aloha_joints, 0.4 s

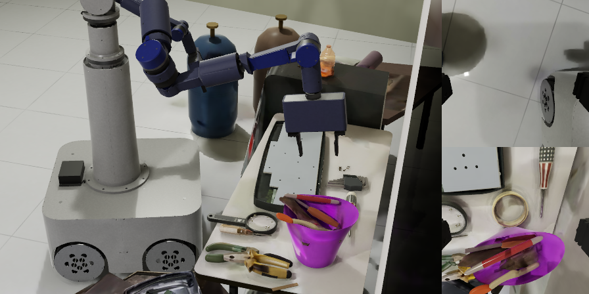R joints -45 22 100 -84 60 99 -84, 583 -771 205, 14 -11 -98, 95 -27 17, 82. L joints 74 90 -77 -81 9 46 -16, 324 411 -199, 31 -2 -95, -2 -100 1, 82. Base. Head 0 40. Camera 263 -2172 1105, 4 85 -53, 100 -5 0
[1.292, 1.572, -1.349, -1.418, 0.157, 0.800, -0.277, 1.00, -0.782, 0.387, 1.751, -1.473, 1.051, 1.724, -1.474, 1.00, 0.000, 0.000, 0.000, 0.000, 0.706]

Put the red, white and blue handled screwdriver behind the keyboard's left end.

[1.292, 1.572, -1.349, -1.418, 0.157, 0.800, -0.277, 1.00, -0.782, 0.387, 1.750, -1.474, 1.051, 1.724, -1.474, 1.00, 0.020, 0.003, 0.040, 0.000, 0.705]
